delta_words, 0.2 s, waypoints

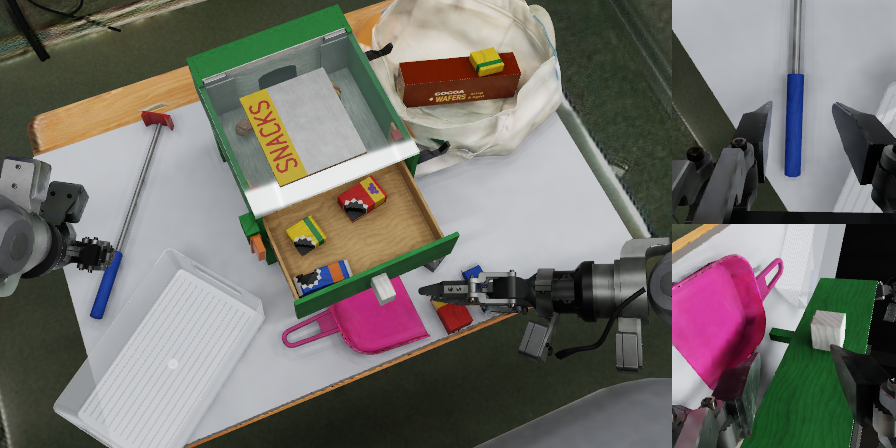R 122 853 261, -91 40 11, -41 -90 -13, 49. L -323 895 331, 5 95 31, 99 0 -17, 41. Camera 979, 0 92 39, 100 0 0

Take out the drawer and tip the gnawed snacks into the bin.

R left 6 up 2 near 3 tipnear 2 cw 2 tipleft 9 open 1 L right 0 tipaway 0 open 1
